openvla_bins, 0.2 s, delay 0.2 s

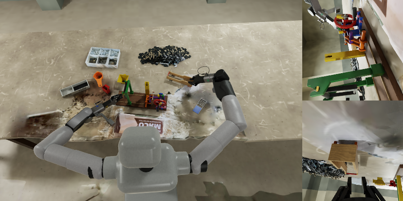R 289 -145 1280, -58 -1 81, -47 82 -33, 20. L -212 -28 1220, 79 -50 36, -12 46 88, 20. Camera 1145, -1 -48 -88

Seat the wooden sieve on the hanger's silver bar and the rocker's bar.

119 127 140 128 128 128 75 128 128 128 128 128 128 75
